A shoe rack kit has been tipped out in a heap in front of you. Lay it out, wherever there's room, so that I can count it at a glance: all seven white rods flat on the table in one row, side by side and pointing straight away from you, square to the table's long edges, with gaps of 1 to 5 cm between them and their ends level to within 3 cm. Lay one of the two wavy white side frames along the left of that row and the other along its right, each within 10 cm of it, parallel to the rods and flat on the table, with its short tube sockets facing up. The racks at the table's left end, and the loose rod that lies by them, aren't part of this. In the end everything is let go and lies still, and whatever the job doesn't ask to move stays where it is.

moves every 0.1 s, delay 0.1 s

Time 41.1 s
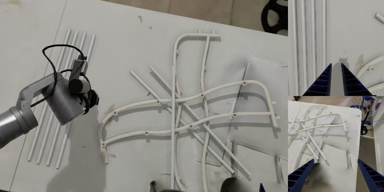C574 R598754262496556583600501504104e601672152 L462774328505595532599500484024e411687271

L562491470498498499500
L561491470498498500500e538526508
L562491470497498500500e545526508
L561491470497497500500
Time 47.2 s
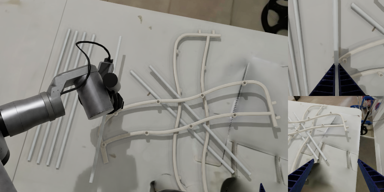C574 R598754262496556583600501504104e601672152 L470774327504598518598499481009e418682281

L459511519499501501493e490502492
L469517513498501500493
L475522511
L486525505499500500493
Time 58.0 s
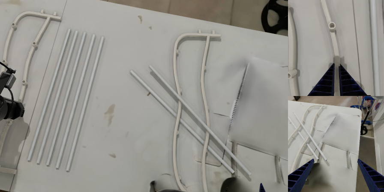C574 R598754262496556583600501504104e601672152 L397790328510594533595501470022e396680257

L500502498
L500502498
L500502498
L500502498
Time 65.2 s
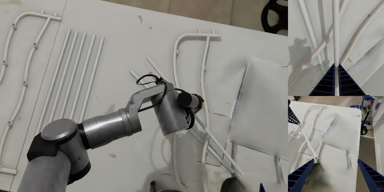C574 R598754262496556583600501504104e601672152 L538776319531593520577463551009e456699280

L438501513496517508492
L437500513496519508492
L434500515497519509492
L434501514498519510492
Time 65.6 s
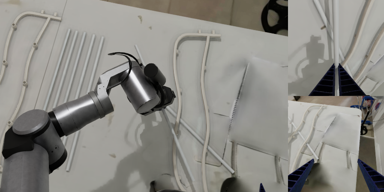C574 R598754262496556583600501504104e601672152 L512776324524597507592475529009e444694284

L435501513499519510492
L436501512499519509492
L441501511499517509492e486494500
L445501511499515509492e488495499
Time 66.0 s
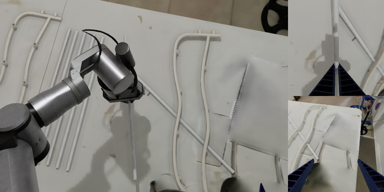C574 R598754262496556583600501504104e601672152 L486776329511599501599489501009e436689285

L452502508500514507492
L453502508501512506492
L463510505500510505492
L470518504500508504492
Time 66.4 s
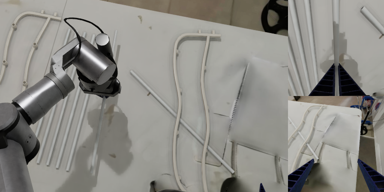C574 R598754262496556583600501504104e601672152 L468778333503600500598497483009e433687285

L482524502500505503492
L490526500
L497522498
L497518498
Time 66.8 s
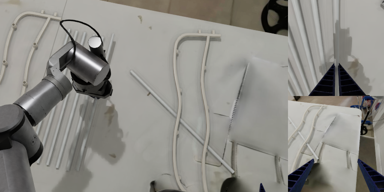C574 R598754262496556583600501504104e601672152 L463787334500600501598500479009e435689285

L499513498
L500510498
L499505499499500500517
L500503499499500500517
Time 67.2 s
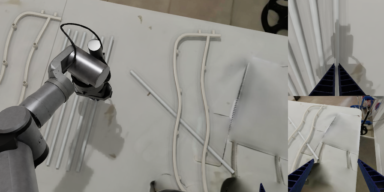C574 R598754262496556583600501504104e601672152 L463790333500600500598500479011e437691284

L501500500500500500514
L502500499
hold
L498501499
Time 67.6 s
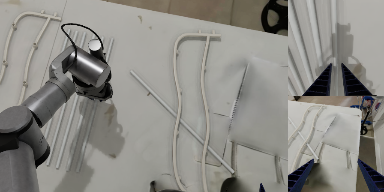C574 R598754262496556583600501504104e601672152 L464790334501600500598499478025e437691284

hold
hold
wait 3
R493503508497500500493 L500489500
R486506517494500500493 L500477500
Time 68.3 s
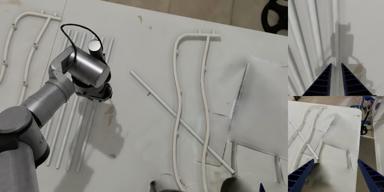C574 R598756263497559581600500504101e601675154 L463789333500600500598500479025e435690284

R473507531491500500484 L499462502501500496500
R467511538488500499487 L498454502502500493500
R460510547488499500478 L490456504503498486500
R458511550487499500484 L489463503504498480500
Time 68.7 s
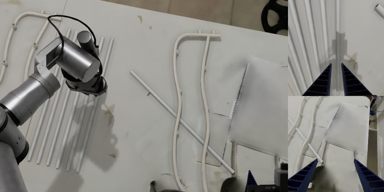C574 R586761276498572569600500503080e602692169 L462772334512599502597489480025e422684281

R457512550485499499478 L481465505505496477505
R457513550485499499485 L482465505505496476505
R458513549485499500477 L480465506505495476506
R461514547485499499484 L480466506505495475500
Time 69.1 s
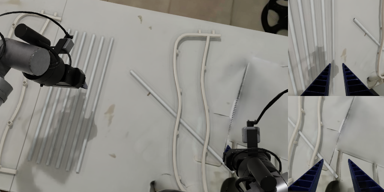C574 R569767295498586551600501503052e597710202 L455758336545589510589457483030e407680272

R467512541487500499482 L479468507504495477505e487505480
R472511534489500499490 L479469507504495478500
R481509524492500499490 L486474505503496482500
R486506517494500499494 L488482503502496487500
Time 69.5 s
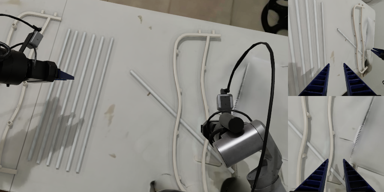C574 R558772309499593537600500503034e587713227 L448745339568571517573433484035e402680266

R494504508496500499500 L496491502501498493500
R497501503
hold
hold
